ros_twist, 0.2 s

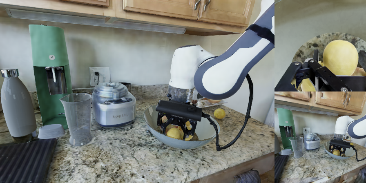R 450 328 35, 0 -1 -100, 74 67 0, 73. Camera 97 650 370, 87 -38 -32, -39 -92 5

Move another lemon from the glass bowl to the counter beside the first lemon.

twist: {linear: {x: 0.001, y: 0.002, z: -0.005}, angular: {x: 0.00, y: 0.00, z: 0.00}}
gripper: {position: 0.069}
